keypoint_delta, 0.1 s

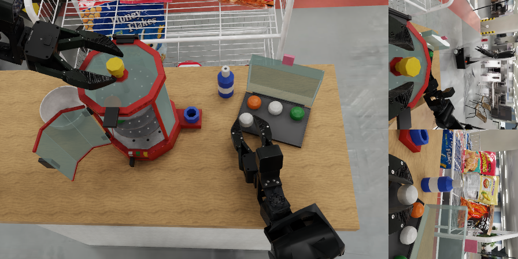R 62 807 404, -16 23 96, 99 0 17, 36. L -202 569 414, 92 37 -11, -12 0 -99, 56. Camera 851, -8 90 43, 100 9 0

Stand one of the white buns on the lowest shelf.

R448482473505494501484494500 L500500500500500496501500505
